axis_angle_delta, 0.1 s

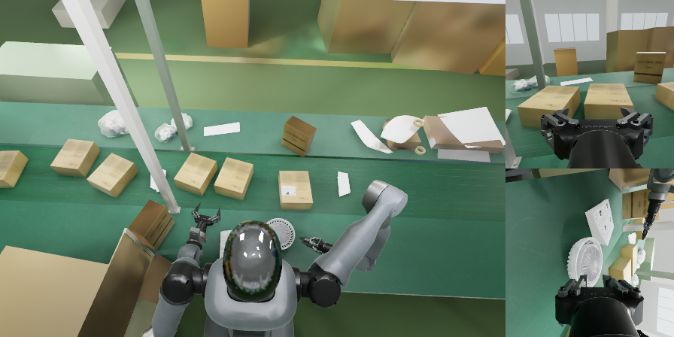R 270 -241 141, 42 74 -53, 27 45 85, 30. L 424 226 173, 96 -13 -26, -14 -99 -3, 102. Camera -164 2 1410, 55 1 -83, 4 -100 1

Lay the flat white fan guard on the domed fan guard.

done
